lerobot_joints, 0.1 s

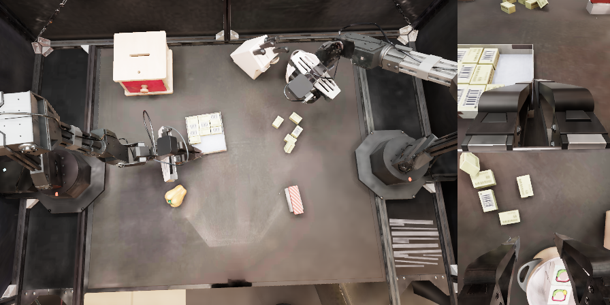R joints -47 -1 32 23 55 -103, 197 -197 84, -17 30 -94, 74 66 8, 41. L joints 10 14 66 4 -53 1, 53 95 27, 10 -90 -43, -99 -11 1, 1. Camera -146 15 917, 22 -1 -98, -4 -100 0
{"right_j1.pos": -47.0, "right_j2.pos": -1.0, "right_j3.pos": 32.5, "right_j4.pos": 22.6, "right_j5.pos": 54.7, "right_j6.pos": -102.7, "right_grip.pos": 70, "left_j1.pos": 9.8, "left_j2.pos": 13.8, "left_j3.pos": 66.0, "left_j4.pos": 4.4, "left_j5.pos": -53.2, "left_j6.pos": 0.6, "left_grip.pos": 1}

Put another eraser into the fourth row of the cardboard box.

{"right_j1.pos": -44.1, "right_j2.pos": -0.7, "right_j3.pos": 34.1, "right_j4.pos": 25.5, "right_j5.pos": 53.3, "right_j6.pos": -104.5, "right_grip.pos": 68, "left_j1.pos": 9.8, "left_j2.pos": 13.8, "left_j3.pos": 66.0, "left_j4.pos": 4.4, "left_j5.pos": -53.2, "left_j6.pos": 0.6, "left_grip.pos": 0}
